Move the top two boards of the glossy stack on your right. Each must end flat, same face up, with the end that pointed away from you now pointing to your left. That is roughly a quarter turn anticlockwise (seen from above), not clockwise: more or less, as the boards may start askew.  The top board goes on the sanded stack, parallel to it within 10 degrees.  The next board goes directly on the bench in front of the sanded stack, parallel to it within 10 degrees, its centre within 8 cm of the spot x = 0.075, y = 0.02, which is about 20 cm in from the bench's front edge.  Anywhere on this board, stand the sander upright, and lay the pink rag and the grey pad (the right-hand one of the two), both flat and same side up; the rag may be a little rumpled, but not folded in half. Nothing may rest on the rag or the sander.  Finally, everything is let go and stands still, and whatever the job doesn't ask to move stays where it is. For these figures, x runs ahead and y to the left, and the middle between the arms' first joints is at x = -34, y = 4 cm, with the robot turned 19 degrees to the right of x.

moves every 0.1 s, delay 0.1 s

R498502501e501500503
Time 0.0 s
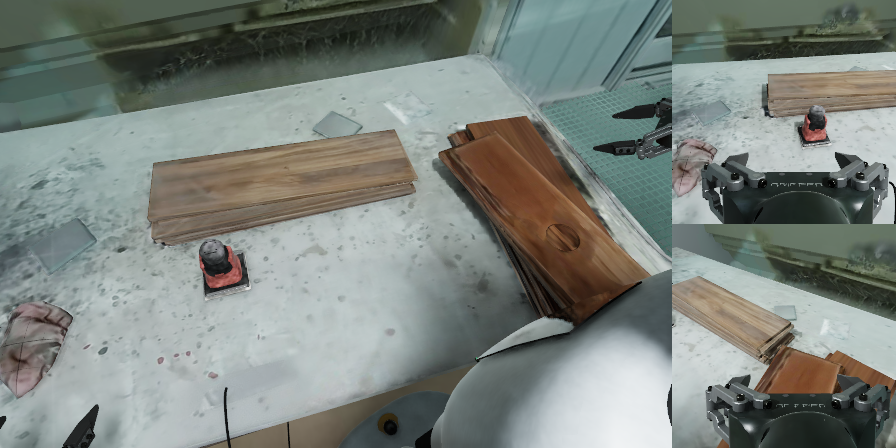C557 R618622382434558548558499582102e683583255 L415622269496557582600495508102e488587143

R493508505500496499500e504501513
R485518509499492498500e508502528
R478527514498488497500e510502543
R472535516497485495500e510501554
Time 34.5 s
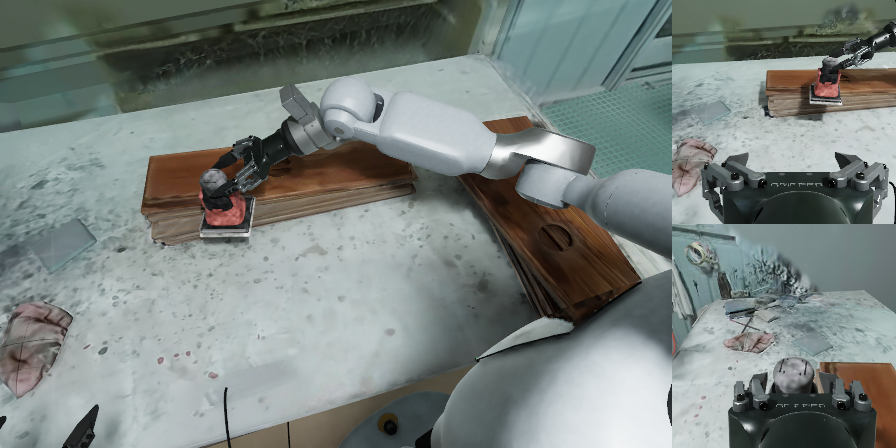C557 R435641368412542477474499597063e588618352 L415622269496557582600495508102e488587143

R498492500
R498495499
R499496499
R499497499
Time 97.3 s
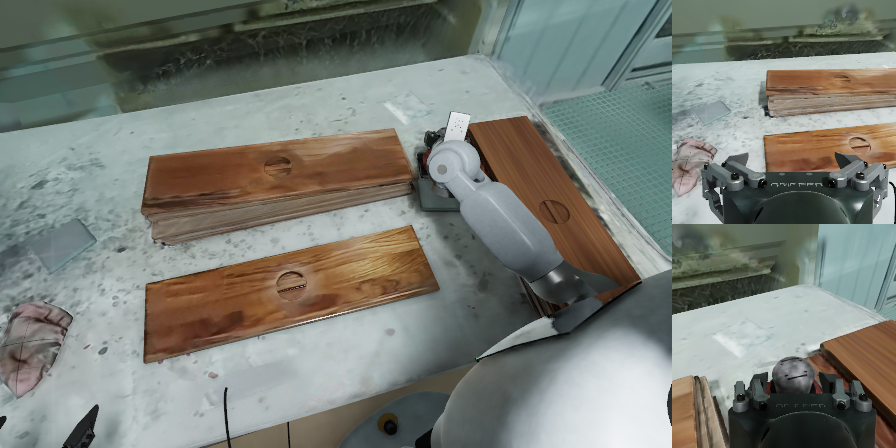C557 R573675434518551584598499479062e606654300 L415622269496557582600495508101e488587143

R503499471500502500490e524499491
R503499472501501499490
R503499471501502500490
R502500470e517499487
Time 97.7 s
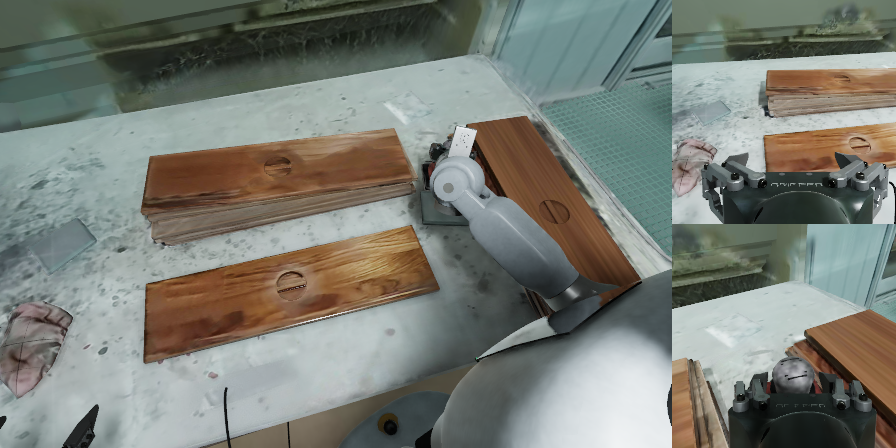C557 R575675422522551583597499476062e613654295 L415622269496557582600495508101e488587143

R502500470e520498489
R500500471
R500500470
R499500470500498500490
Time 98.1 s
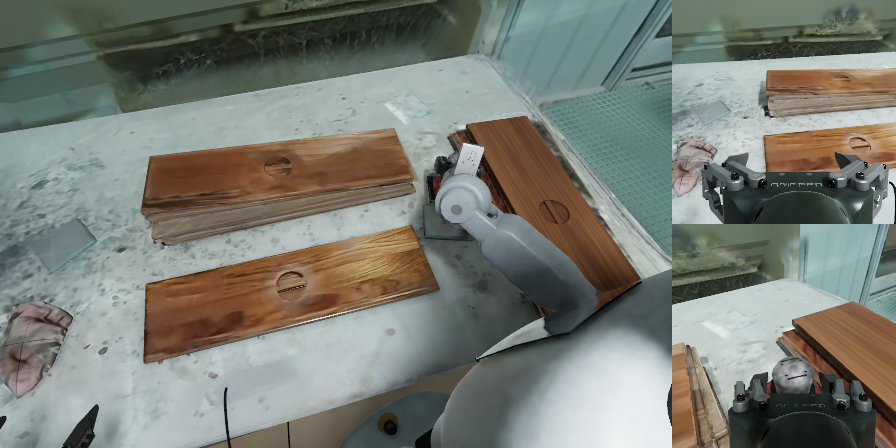C557 R577675411523550583597499475062e619653288 L415622269496557582600495508101e488587143

R498500470500496500490
R496500470499494501490e524494482
R496500470500493501490
R497500477500495500490
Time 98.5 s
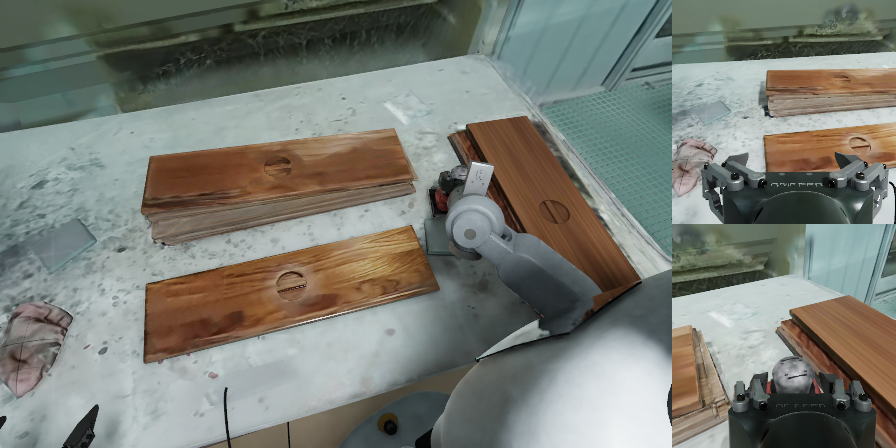C557 R577675400518551584598499480062e626652281 L415622269496557582600495508101e488587143

R497501484500496500490
R497494498
R496488507
R495475515
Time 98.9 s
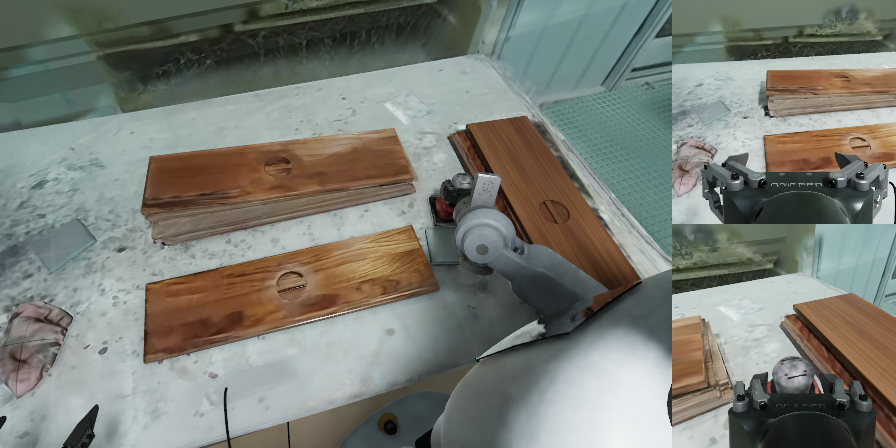C557 R576675395514551585599498485062e630651278 L415622269496557582600495508101e488587143

R495462520
R498466516503501502490
R500478510503501502490
R501492503
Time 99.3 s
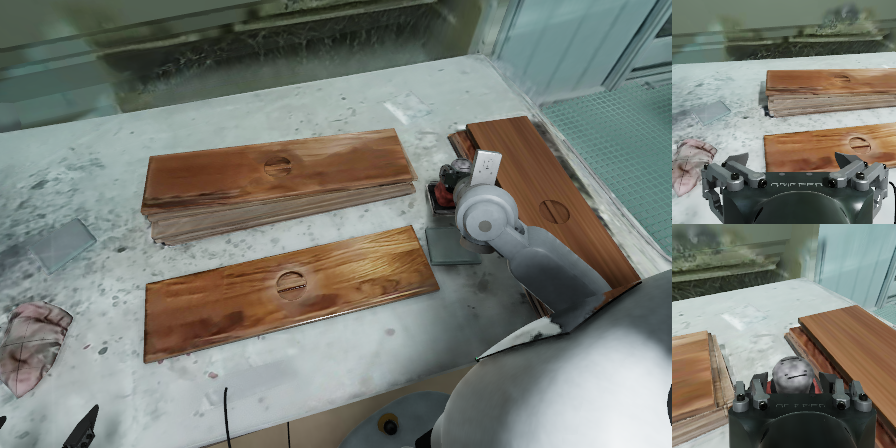C557 R574667400514552584599498485062e626652283 L415622269496557582600495508101e488587143

R500492503
R501491504
R501491504
R501492503
R500495502
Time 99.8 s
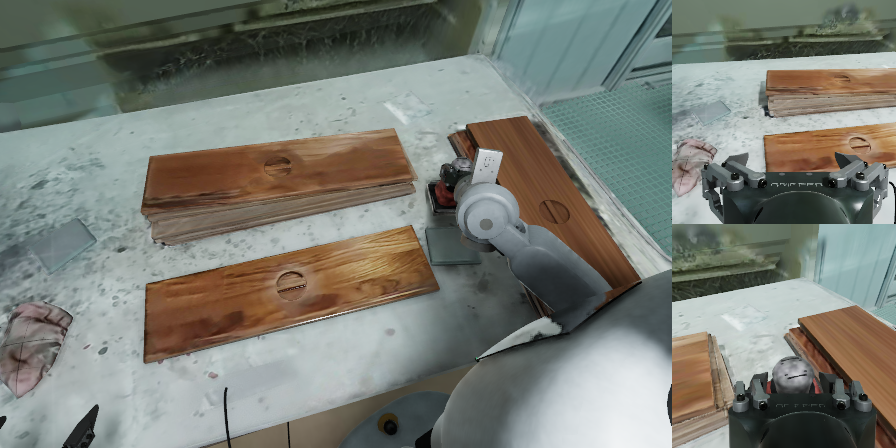C557 R575666400514552584599498485062e626652283 L415622269496557582600495508101e488587143

R499498501
hold
hold
hold
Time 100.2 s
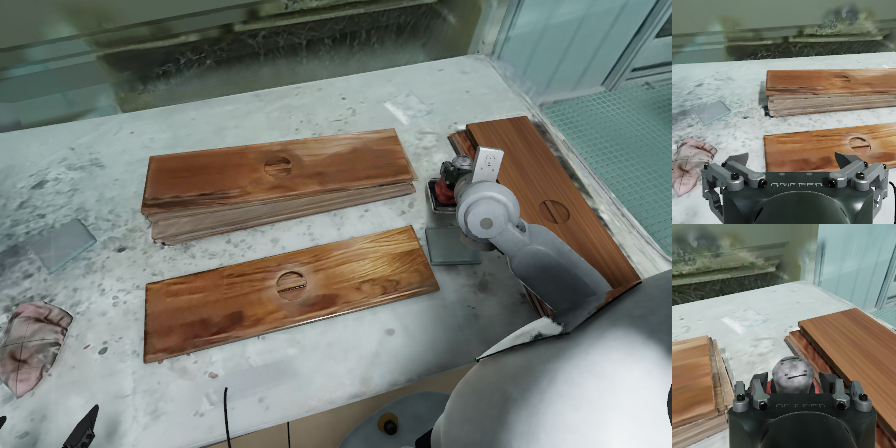C557 R574665400514552585599499485062e626652283 L415622269496557582600495508101e488587143

hold
R500489495
R500478490500498500490
R490464480501493501490
R481458471501489501490
R473470471500487500490e511496505
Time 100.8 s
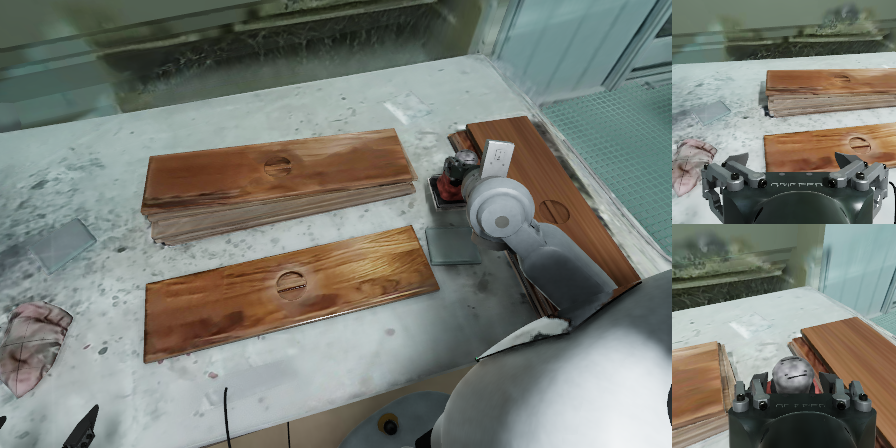C557 R573655395509551586600499490062e626652283 L415622269496557582600495508101e488587143

R467486476500487501490e513496510
R466494479500487499490
R477496486500491500490
R476500487500491500490
